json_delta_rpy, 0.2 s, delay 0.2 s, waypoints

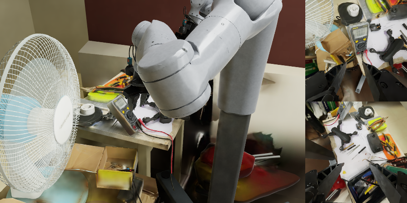R 269 -263 176, 28 35 -90, 88 -47 9, 68. L 293 157 136, 27 -9 -96, -34 -94 -1, 42. Camera -40 890 603, 31 -82 -48, -93 -36 0

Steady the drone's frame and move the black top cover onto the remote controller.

{"right": {"position": {"x": 2.2, "y": 25.5, "z": -5.2}, "rotation": {"roll": -1.3, "pitch": 0.6, "yaw": 7.0}, "grip": 0.80}, "left": {"position": {"x": -10.8, "y": -21.7, "z": -8.0}, "rotation": {"roll": 0.6, "pitch": 2.5, "yaw": -0.6}}}
